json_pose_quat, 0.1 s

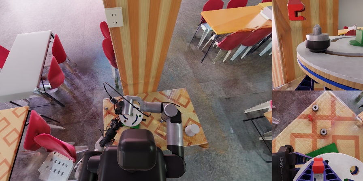R 404 134 323, 28 41 -87, 83 -56 0, 15. L 389 114 203, 84 -51 20, -51 -86 -1, 16. Camera 37 -32 1314, 48 2 -88, 0 -100 -2
{"right": {"position": [0.404, 0.134, 0.323], "rotation": [0.123, -0.854, -0.452, -0.227], "gripper": 0.015}, "left": {"position": [0.389, 0.114, 0.203], "rotation": [0.203, 0.610, -0.174, 0.746], "gripper": 0.016}}

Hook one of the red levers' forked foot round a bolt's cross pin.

{"right": {"position": [0.407, 0.136, 0.320], "rotation": [0.123, -0.851, -0.458, -0.226], "gripper": 0.000}, "left": {"rotation": [0.203, 0.609, -0.173, 0.747], "gripper": 0.000}}
